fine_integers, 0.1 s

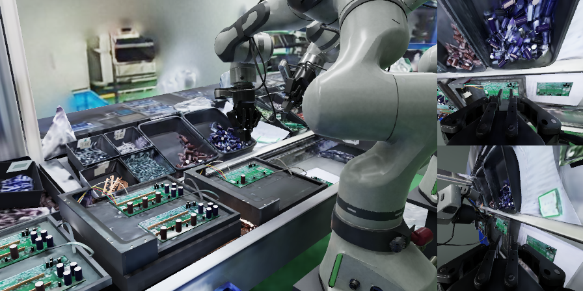R 556 -246 147, -6 76 -64, 6 -64 -76, 26. L 556 -33 86, -28 22 -93, -15 -97 -18, 21. Camera -248 848 521, 68 -64 -36, -69 -73 0
55637,-24556,14669,-22686,-1024,371,2586,55603,-3290,8600,-28994,1873,4457,2074

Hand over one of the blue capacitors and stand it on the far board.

55621,-24547,14680,-22672,-1028,367,2622,57054,-4822,8960,-29621,-83,3498,2060
